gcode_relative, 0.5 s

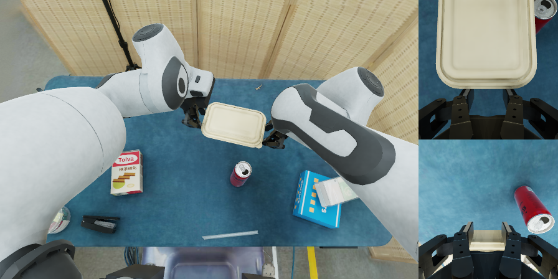R 521 -151 209, 7 35 -93, -99 16 -1, 41. L 560 61 207, -4 -32 -95, -99 16 -1, 41. Camera 209 17 840, 40 1 -92, 9 -100 2

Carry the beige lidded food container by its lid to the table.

T1 G91 G1 X-37.2 Y46.2 Z4.7 A0.1 B0.0 C-2.9 S41.4
T2 G91 G1 X-27.7 Y45.0 Z4.4 A0.2 B-0.2 C-2.9 S41.5
